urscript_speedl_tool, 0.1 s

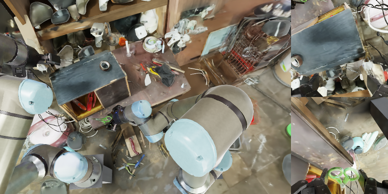R -216 875 330, -64 76 12, -18 0 -98, 59. L -403 534 446, -3 87 49, -100 1 -7, 88. Camera 954, -1 88 48, 100 2 0

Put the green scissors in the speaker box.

speedl(in_tool([-0.026, -0.013, 0.026, 0.21, -0.01, 0.20]), a=5) # right
rq_move(200) # right
speedl(in_tool([0.000, 0.000, 0.000, 0.00, 0.00, 0.00]), a=5) # left
rq_move(0) # left
